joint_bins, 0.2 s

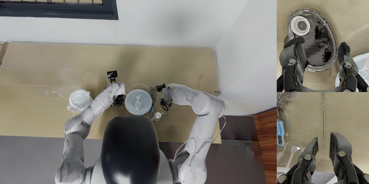R joints 31 -67 -72 -90 56 13 33, 411 -262 57, 0 0 -100, 20 -98 0, 20. L joints 27 -78 -28 -70 44 53 -72, 553 91 105, 40 8 -91, 12 -99 -4, 57. Camera 79 -35 1273, 34 -2 -94, -8 -100 0

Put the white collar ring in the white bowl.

128 128 128 128 128 128 128 40 154 110 86 139 194 140 123 129
